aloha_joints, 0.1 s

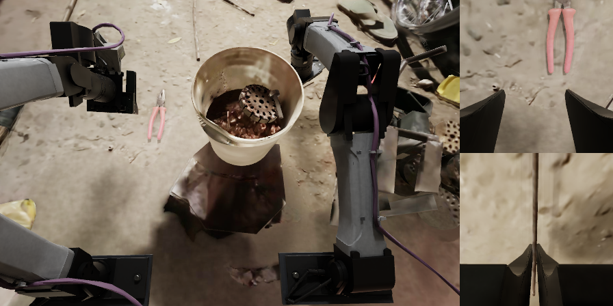R joints 3 159 132 -57 16 61, 522 -235 53, 12 -27 -96, -86 -51 4, 4. L joints 1 109 65 -18 3 5, 404 255 150, 46 -4 -89, -8 -100 0, 66. Camera 72 -21 696, 35 -2 -94, -1 -100 1
[0.021, 1.905, 1.127, -0.317, 0.049, 0.096, 0.76, 0.059, 2.782, 2.309, -0.996, 0.274, 1.071, 0.05]

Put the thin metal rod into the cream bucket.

[0.021, 1.905, 1.127, -0.317, 0.049, 0.096, 0.76, 0.062, 2.784, 2.339, -1.026, 0.282, 1.066, 0.00]
